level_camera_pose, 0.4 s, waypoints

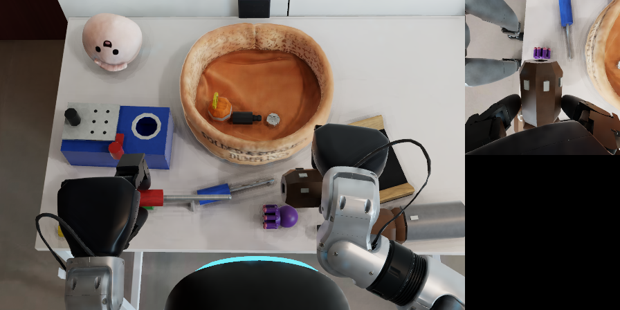R 95 742 283, -17 98 -9, -9 8 99, 49, tips -17 55 129, -18 113 126, -50 44 58. L -136 709 255, 22 87 44, 16 -48 86, 21, tips 8 69 122, 10 97 128, 46 41 54. Camera 849, -3 92 40, 100 3 0
R524686321483598491491508599049t500500500i500500500m500500500 L466677314522587544516452586021t500500500i500500500m500500500

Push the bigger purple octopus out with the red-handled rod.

R537685329480597490491509599002 L461684313530590533513462591007i500501500
